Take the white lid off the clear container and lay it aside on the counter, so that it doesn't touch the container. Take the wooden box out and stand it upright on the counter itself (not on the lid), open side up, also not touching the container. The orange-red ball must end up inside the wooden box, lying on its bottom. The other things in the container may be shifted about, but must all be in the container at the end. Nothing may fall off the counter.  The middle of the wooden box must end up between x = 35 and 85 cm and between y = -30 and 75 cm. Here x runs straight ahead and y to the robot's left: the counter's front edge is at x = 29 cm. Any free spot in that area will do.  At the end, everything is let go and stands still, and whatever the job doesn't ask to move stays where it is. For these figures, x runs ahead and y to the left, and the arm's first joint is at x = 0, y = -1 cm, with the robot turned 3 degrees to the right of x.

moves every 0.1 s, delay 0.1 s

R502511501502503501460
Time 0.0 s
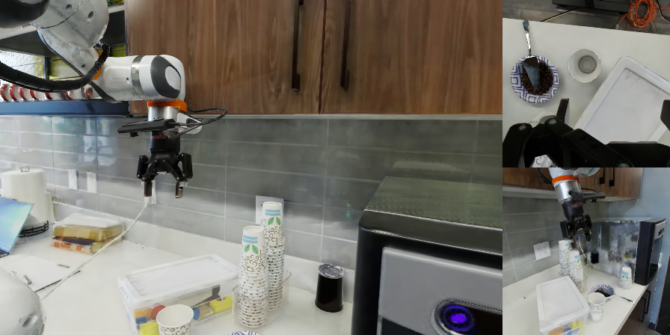C507 R446547429501597477407510537091e421465326

R503521502504505502460
R507542503509511505461
R509559503513516508471
R513571504516521510481
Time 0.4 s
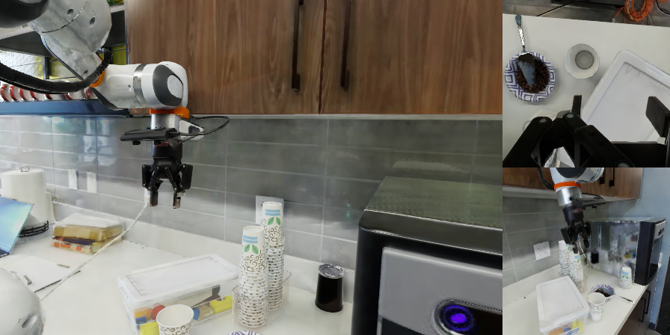C507 R447553431499598482409506541063e422465326

R516576504517523510490
R519576507518524510500
R521574512518524510500
R524568517517523510500
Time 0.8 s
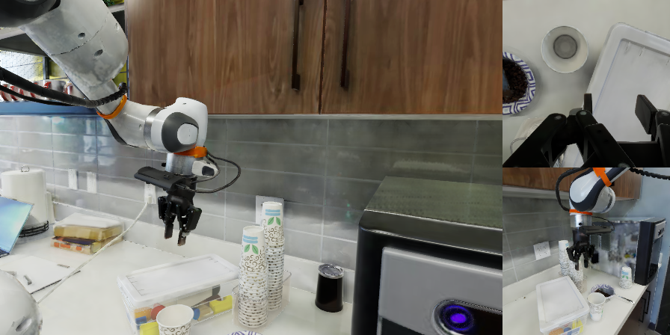C507 R452576434486599501420488559048e424466327

R527563521516521509500
R528552522514517508500
R527544523512514506500
R522532520509510505500
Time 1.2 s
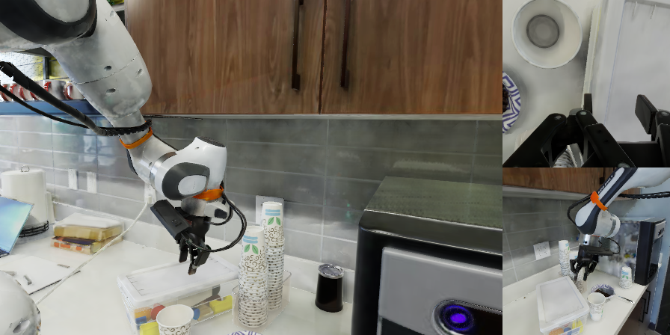C507 R460594440479596520437471572048e430467335

R518523517507508503500
R512511513505505502500
R508503511504502501500
R505498508503501501500
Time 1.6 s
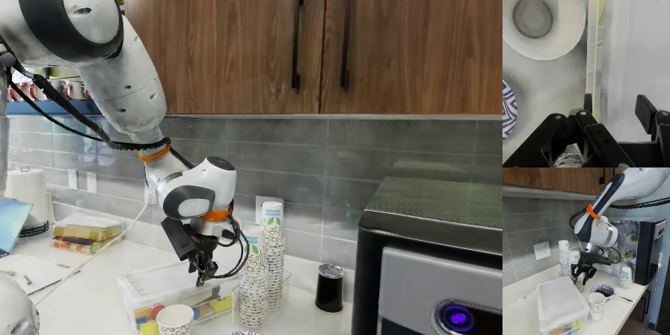C507 R464602443478594527444465575048e434470342

R504497507
R503497506
R503498505
R503498505
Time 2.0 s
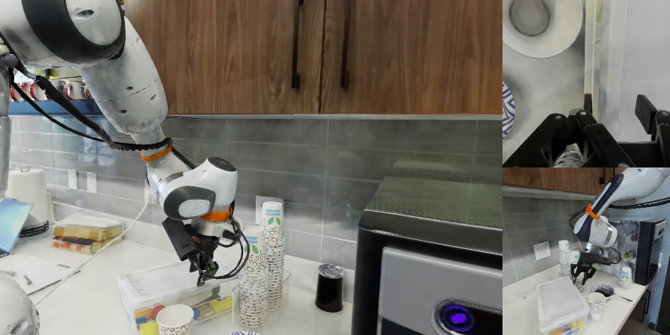C507 R464602443478593528445464575048e434470343

R503498505
R503498505
R503498504
R503498504
R503499504
R502499503
R502499503
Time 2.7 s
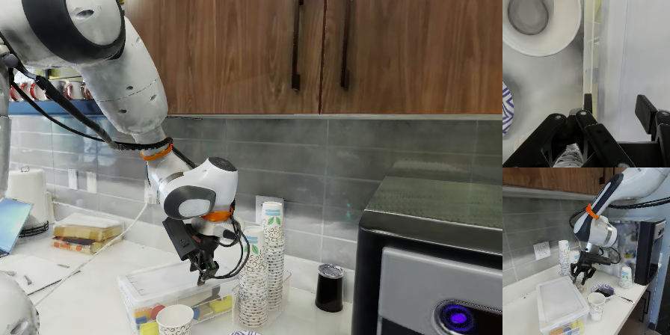C507 R464602444477593528445464575048e434470343

R502499503
R502499503
R502499503
R502500502
R502500502
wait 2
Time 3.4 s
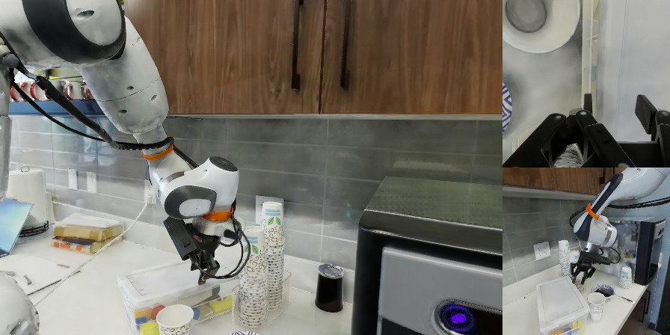C507 R465602445477593529445463575048e434470343

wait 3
R500504500
R500507500
R500507500
R500509500
R500509501
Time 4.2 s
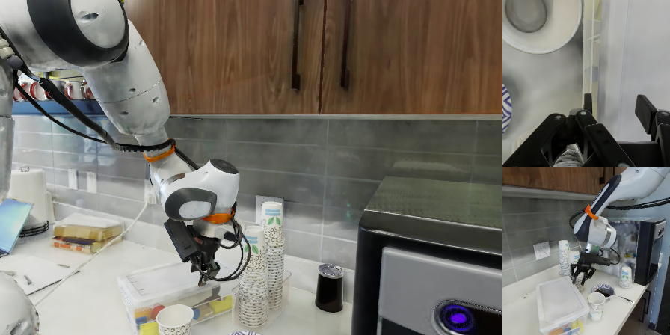C507 R465603445477593529445463575048e435471344

R499508501
R499508502
R498508503
R498507503
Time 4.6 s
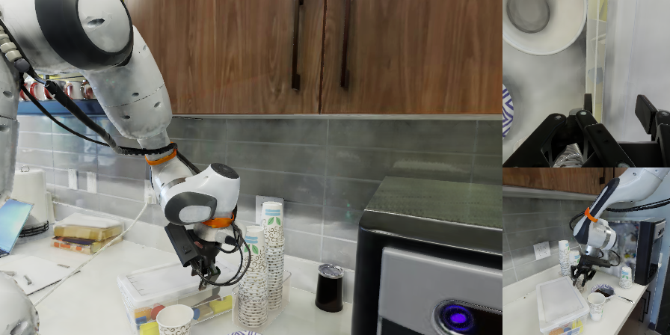C507 R465606444477593529445463575048e436471345

R497508504
R496508504
R496507504
R496508504
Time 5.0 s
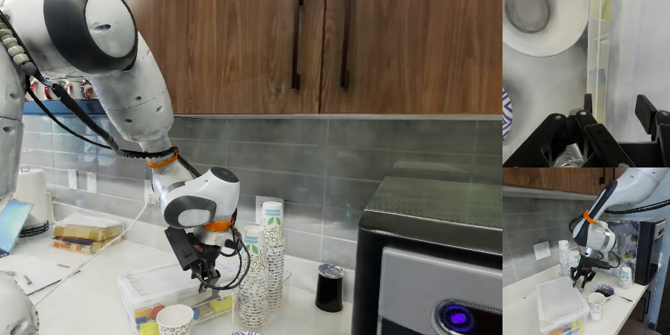C507 R465608445477593529445463575048e437472347

R496508505
R496507505
R496508505
R496508505
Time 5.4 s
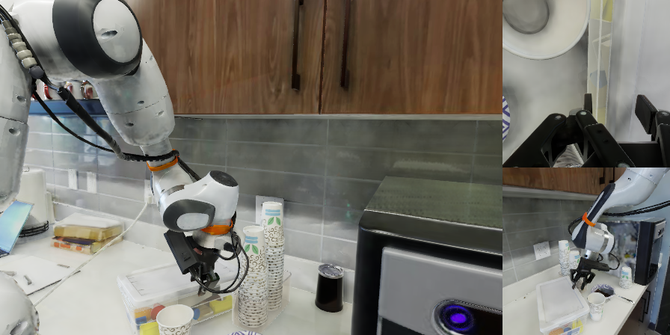C507 R464610445477593529445463575048e438473349

R496507505
R496508505
R496508505
R496507504
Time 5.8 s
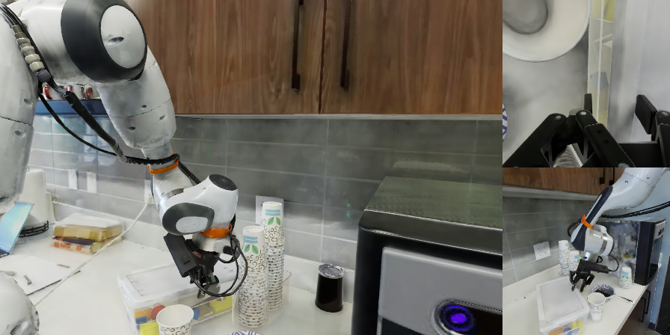C507 R464613446477593529445463575048e438474351

R496508503
R496509503
R496510502
R500500500
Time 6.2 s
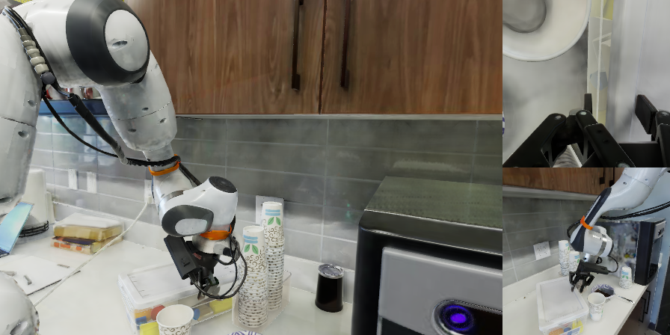C507 R464613447477593530445462575048e439474352

R500500500
hold
hold
R499500499500500500460
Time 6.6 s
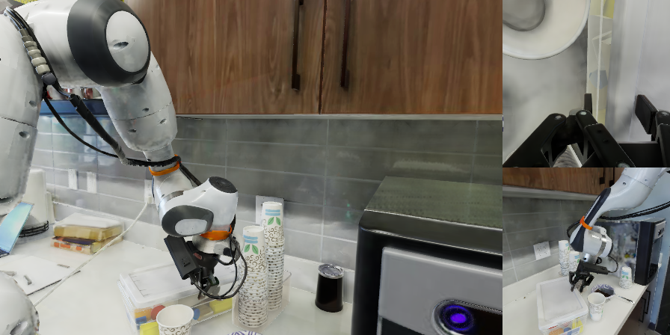C507 R464614447477593530445462575048e439475352

R499500499500500500460
R499501499500500500460
R499503496499500500465
R499505493499500500471
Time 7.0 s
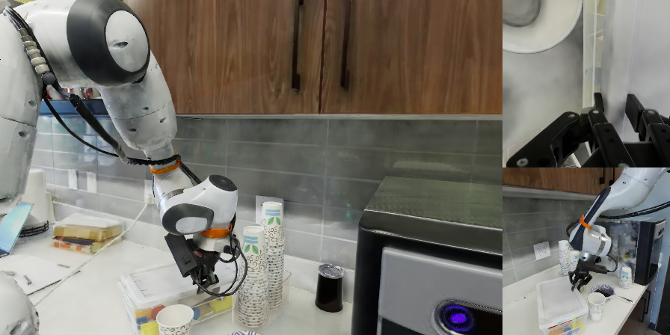C507 R465612449478592531445462574028e439474352

R498505493499500500472
R498505493499500500472
R498505493
R498505493
R498505493
R498505493
R498505493
R496494495
R495483497
R491468501
R487453505
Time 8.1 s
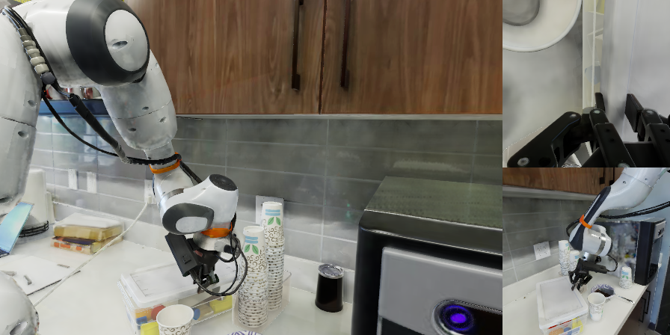C507 R465611449478592532445461574027e438474351

R474449520498504500490
R463451532498509500490
R451466545499514500490
R444480554499518500490
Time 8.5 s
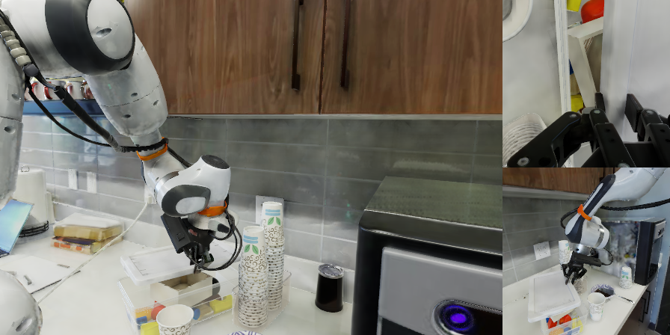C507 R459599457480592533448462576027e434472348

R444492561500523497490
R449500563500526496490
R464504549500521497490
R472506547500522496490
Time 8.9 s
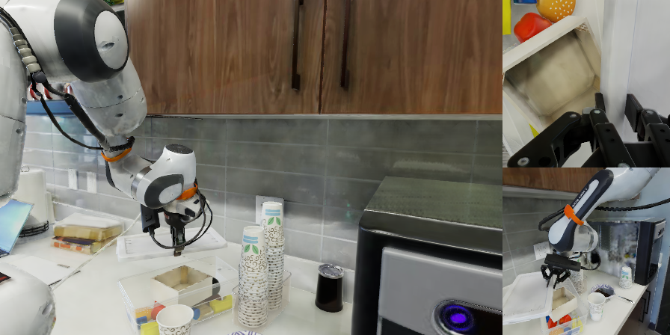C507 R442595473488593536463463585027e430474353

R485505536501518496490
R482503542501522494490
R483502535501519495490
R475503544501524494490
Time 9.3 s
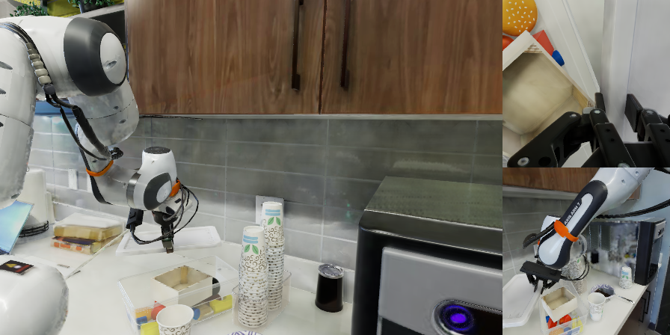C507 R435597483499593536478464591027e424478361

R470505550501529492490
R467508556500534490490
R465510561499536489490
R462515566500536489490
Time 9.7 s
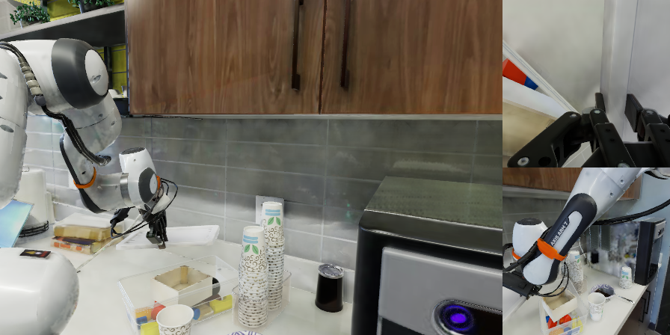C507 R426599495514593534502465594027e413485370

R463520570501536488490
R462534567502528491490
R460546563504520495490
R467560549507512503490
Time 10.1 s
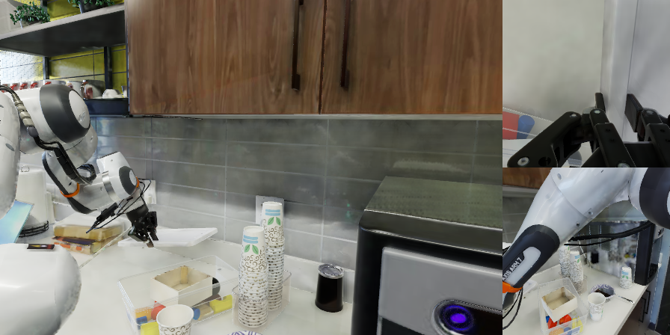C507 R412606510530592526528465590027e399503382

R474568536509507510490
R487564522510505514490
R497555514510504516490
R501539508507504512490
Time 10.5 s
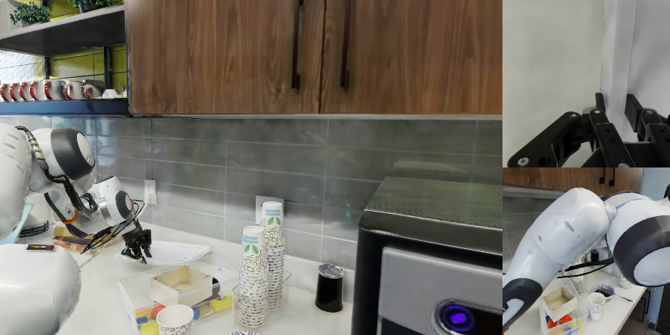C507 R404627519524592531535462585027e396521390

R500526504504503508490
R495515502502502505490
R491508502502501503490
R490506503502501503490
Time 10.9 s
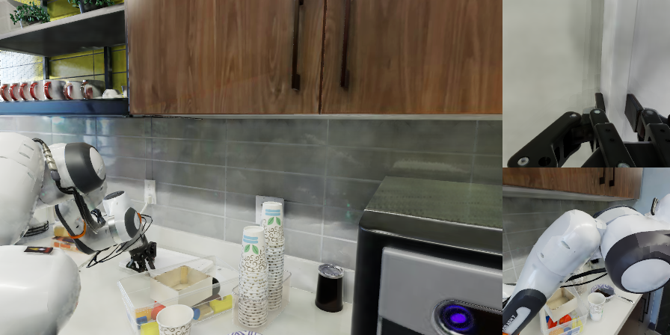C507 R407638520519592534539461583027e399527393

R492506503502501502490
R494504503
R495501503
R495500503
